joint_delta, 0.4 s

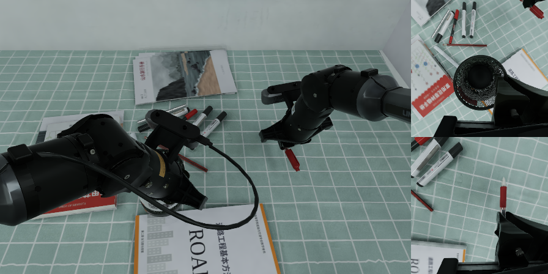R joints 22 110 -78 -1 43 8, 410 -149 62, 28 6 -96, 23 -97 1, 9. L joints -44 84 -58 10 44 -17, 265 72 134, 35 -24 -91, -55 -84 1, 9. Camera 18 29 568, 63 -1 -78, -1 -100 0

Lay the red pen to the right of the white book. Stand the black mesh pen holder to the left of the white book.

R587279823395410784491 L580259707534538420491
